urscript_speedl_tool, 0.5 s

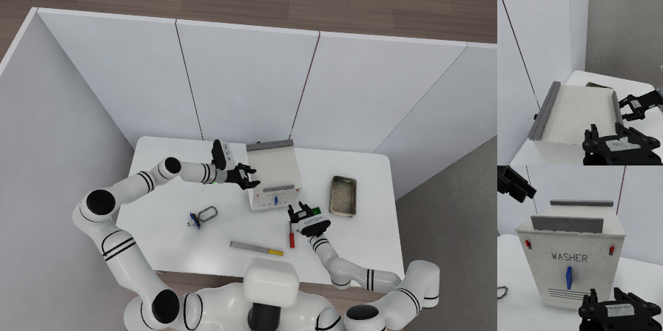R 204 1102 328, -25 56 79, 95 -2 32, 35. L 39 958 390, 74 64 21, 30 -3 -95, 37. Camera 1269, 2 91 41, 100 -2 0

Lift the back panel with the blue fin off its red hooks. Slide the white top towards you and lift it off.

speedl(in_tool([0.033, -0.090, 0.007, -0.10, -0.17, 0.11]), a=5) # right
rq_move(155) # right
speedl(in_tool([0.044, 0.067, 0.059, -0.15, -0.31, 0.16]), a=5) # left
rq_move(146) # left
